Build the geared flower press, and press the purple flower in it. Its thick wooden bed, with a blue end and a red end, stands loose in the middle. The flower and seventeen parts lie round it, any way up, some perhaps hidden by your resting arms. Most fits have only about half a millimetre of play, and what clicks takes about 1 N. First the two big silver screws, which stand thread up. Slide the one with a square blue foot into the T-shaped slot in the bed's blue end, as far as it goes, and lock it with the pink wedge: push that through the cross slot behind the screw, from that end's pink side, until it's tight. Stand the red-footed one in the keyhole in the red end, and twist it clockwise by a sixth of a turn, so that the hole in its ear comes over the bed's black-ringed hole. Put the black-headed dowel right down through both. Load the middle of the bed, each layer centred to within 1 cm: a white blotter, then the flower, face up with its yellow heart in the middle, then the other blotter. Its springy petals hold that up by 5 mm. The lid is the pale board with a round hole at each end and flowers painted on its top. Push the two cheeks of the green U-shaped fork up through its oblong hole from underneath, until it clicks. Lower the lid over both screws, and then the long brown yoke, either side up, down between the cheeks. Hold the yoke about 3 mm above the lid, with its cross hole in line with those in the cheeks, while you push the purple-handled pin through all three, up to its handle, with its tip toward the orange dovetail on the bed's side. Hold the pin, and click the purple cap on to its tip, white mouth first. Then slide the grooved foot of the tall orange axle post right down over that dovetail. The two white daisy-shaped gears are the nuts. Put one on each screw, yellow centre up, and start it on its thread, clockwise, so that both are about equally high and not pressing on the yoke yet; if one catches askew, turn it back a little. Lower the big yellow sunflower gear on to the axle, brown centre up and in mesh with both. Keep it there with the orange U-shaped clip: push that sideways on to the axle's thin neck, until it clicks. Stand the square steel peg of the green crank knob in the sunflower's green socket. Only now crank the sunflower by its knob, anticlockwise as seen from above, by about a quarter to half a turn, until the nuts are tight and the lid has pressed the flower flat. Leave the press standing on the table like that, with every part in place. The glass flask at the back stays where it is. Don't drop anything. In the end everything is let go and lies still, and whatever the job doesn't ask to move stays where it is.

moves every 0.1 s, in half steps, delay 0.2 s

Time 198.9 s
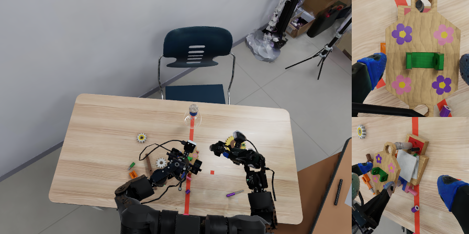C564 R543769343446571545574566486080e577740269 L515788336534581547588490453076e454742289

L501496506
L500498504
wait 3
L498506502
L498512502500500498490
L496514502
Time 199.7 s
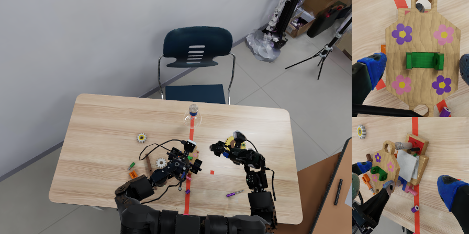C564 R543769343446571545574566486080e577740269 L515788337535580548588490453076e454742289

L498516498
L500516498
L502514496
L502508496e507508489
L502504496e507508491
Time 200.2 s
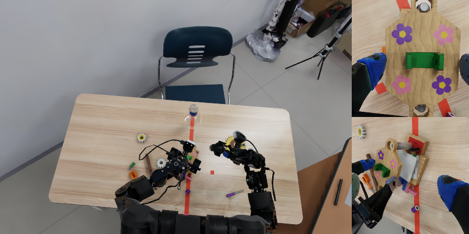C564 R543769343446571545574566486080e577740269 L515791338535580549588490453076e454742288

hold
hold
hold
hold
L500506500498502500490
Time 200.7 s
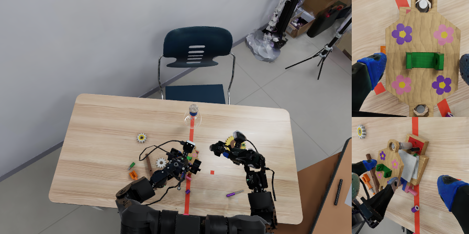C564 R543769343446571545574566486080e577740269 L515791337536580549588489453076e455743287

L500510498
L500512498
L502510498
L500512496
L500512496
L502508496
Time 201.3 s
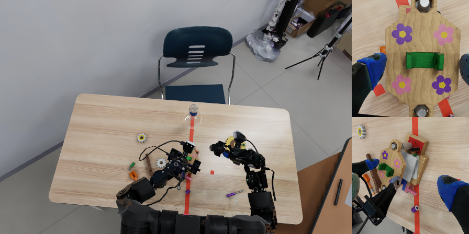C564 R543769343446571545574566486080e577740269 L515793337536580548587489453076e456743287

L502504498
hold
hold
hold
hold
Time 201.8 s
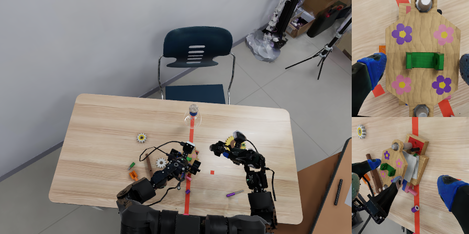C564 R543769343446571545574566486080e577740269 L515794337536580548587489453076e456744286

L500506498
L500512498
L500514498
L500516498
L500516498
L500514498
L500514498
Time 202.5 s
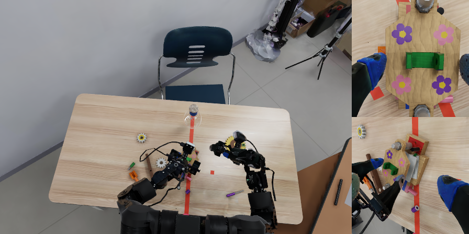C564 R543769343446571545574566486080e577740269 L515797337536580548587489453076e457744286

L500516498
L500514498
L500514498
L500516498
L500512498
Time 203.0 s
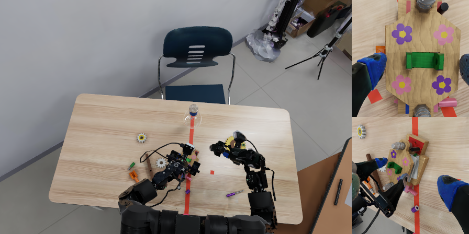C564 R543769343446571545574566486080e577740269 L515800337536580548588489453076e458745285

L500510498
L500510498
L500508498
L500504498
hold
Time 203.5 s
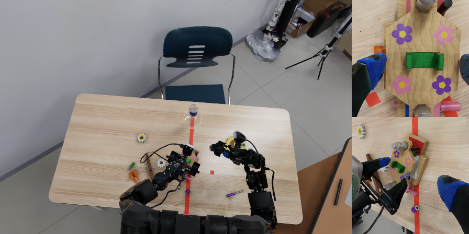C564 R543769343446571545574566486080e577740269 L515802337536580548588489453076e458745285

hold
R523506492507496487500 L500502498500500500519
R549512484514492475500 L500502498500500500519
R586518470524490456500 L500502498498500500516
R607522464531486443500
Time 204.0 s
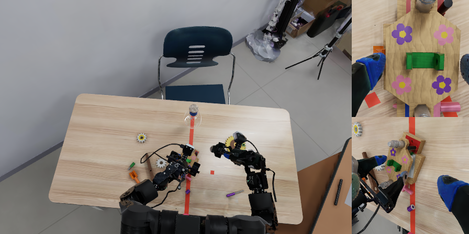C564 R547771340450573546580560491080e580739265 L515803337536580548588489453091e458745285

R615526456531484437500 L492480497500498502500
R610524454533482439500 L483460493
R583520463524486454500 L471442491498490500500
R559516469515492467500e508480453 L453440488494480503500
R527506486509494485500e500494476 L430446484490466503460
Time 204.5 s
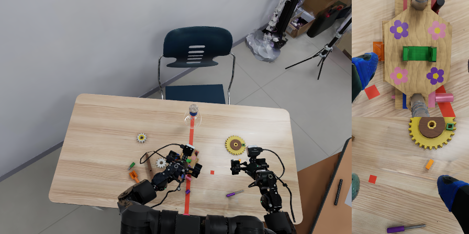C564 R575779331483576562598512513080e589732249 L513797335534581547589488455093e455744284

R506500495 L412458478484456503460
L397482467480450504463e468500455
L390500462478446506482e490518431
L393528447476446506493
L402542438476448504500
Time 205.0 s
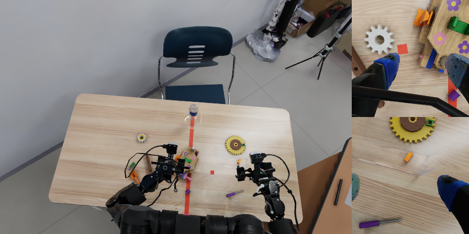C564 R579779329486575565599504516080e590730244 L493787329513589545599489494043e448743277

L424554440478458502500
L443560451482466502500
L465554467486480501500
L480540482492488501500e534512473
L493518493e528510481
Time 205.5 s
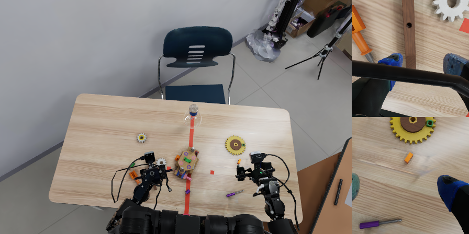C564 R579779329486574565599505516080e590730244 L476799319497595532596494528043e450747263

L501506494
hold
hold
hold
hold
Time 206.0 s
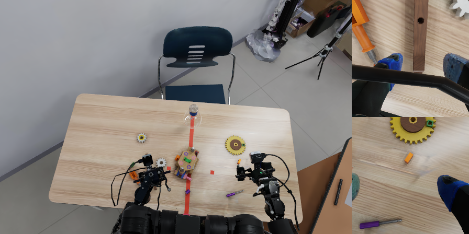C564 R579779329486574566599505516080e590730244 L476801319496595531595494530043e453748260

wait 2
L500506502
L498512504
L499514508502500500500
L499508506e533510489
L500508504e539510489
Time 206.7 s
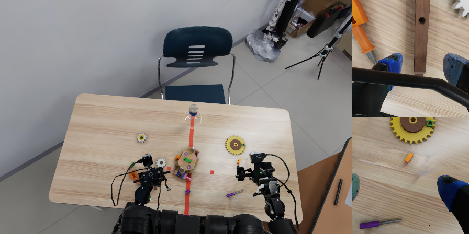C564 R579779329486574566599505516080e590730244 L475803319496595531595494530043e455749260

L504514500
L504518498
L498516502
L500514504e524504498
L501514506e526506498
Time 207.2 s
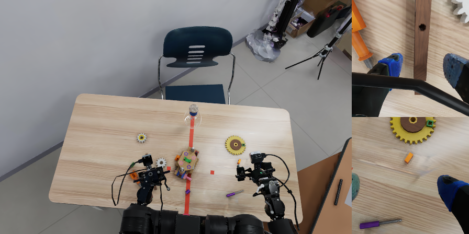C564 R579779329486574566599505516080e590730244 L475806320496595531595494530043e460750259

L502508504
L502510502500502498500
L498512504
L498514504
L499510506
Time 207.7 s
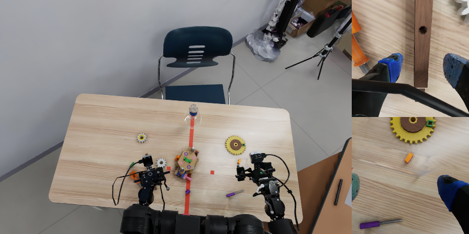C564 R579779329486574566599505516080e590730244 L475809320497595531595493529043e463751259

L501510506
L501510506
L500506504502500500460
L500502504502500500460
L500500504500500500472
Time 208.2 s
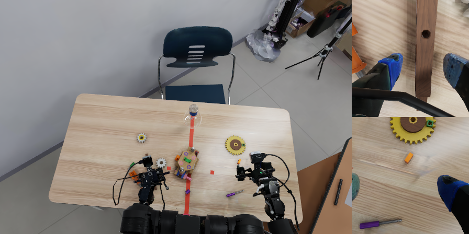C564 R579779329486574566599505516080e590730244 L475812321497595531595493529028e463751260

L500500502500500500486
L500500502500500500486
L500500502500500500486
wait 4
R490480501500496500461 L496478500504506504490
R480462502500490502461 L490456503507512507490
R461424509505480506475 L487438515522526516490
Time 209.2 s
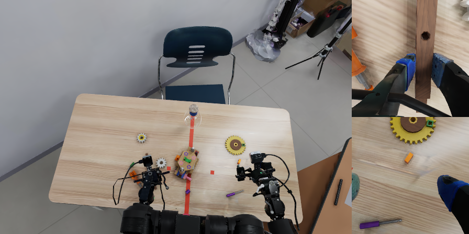C564 R578778329485574565598506517067e590729245 L475810321498595532596493528015e462751259

R447402511507472505494 L490438521530536521490
R433394514509464507500 L498440522536544525490
R427400512507460507500 L502440526540550527490
R421408513507458509500 L512442523543554528490
R413414514509454511500 L516442523543552530490
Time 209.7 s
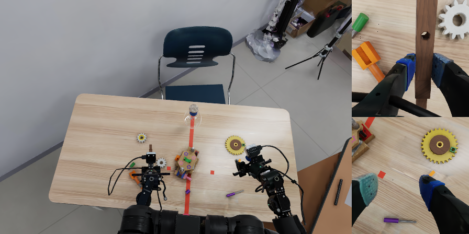C564 R564756331463570561591512541042e594725250 L473796327496581558600507496015e455748254

R405432514509450511500 L524442520541552529490
R401444517509448511500 L528440522543554528490
R405474518507456511500 L534440525545554530490
R414492522507462509500 L540440525543554530490
R437510516503474506500 L546440524543554528490
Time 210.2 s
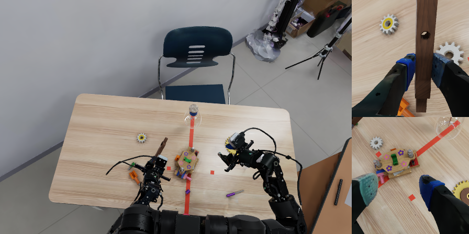C564 R540740334433560543563516576042e592727265 L477783335513553584583541462015e445743252

R459512514502486504500 L546438526545552530490
R483510508 L552440523545552530490
R494504503 L556440523545552530490
L562438525545552528490
L567436526545552528490
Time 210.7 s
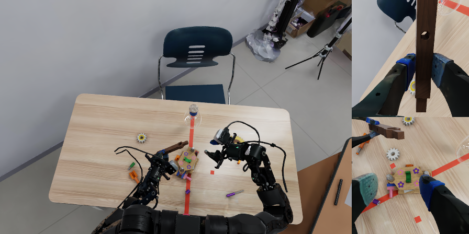C564 R531743336426557534552517584042e587731274 L488769342544526586547575453015e438739259

L577434525547552528490
L584432525546550526490
L570446520536538519490
L554456517527528514490
L529476509515514507490
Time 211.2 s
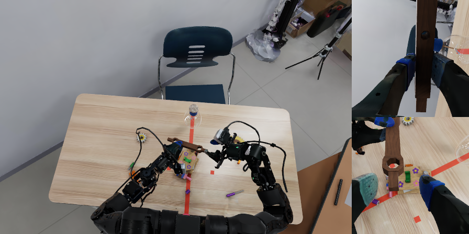C564 R531743336426557534552517584042e587731274 L506755350574512567510596472015e437739271

L510486505506504499490
L502496500
hold
L502496498
hold
